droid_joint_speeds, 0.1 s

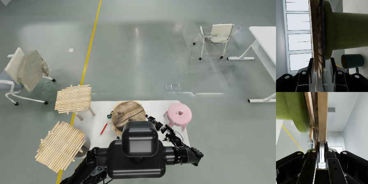R joints 4 -29 45 89 -59 6 29, 359 -102 273, 70 71 -1, 0 0 100, 10. L joints 42 30 -33 -114 74 39 -37, 168 145 265, 93 -33 -16, -15 5 -99, 31. Camera -95 5 1431, 52 -3 -85, -2 -100 2

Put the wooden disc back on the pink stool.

[-0.02, -0.10, 0.02, -0.02, 0.05, 0.07, 0.07, 1.00, 0.00, 0.00, 0.00, 0.00, 0.00, 0.00, 0.00, 0.64]
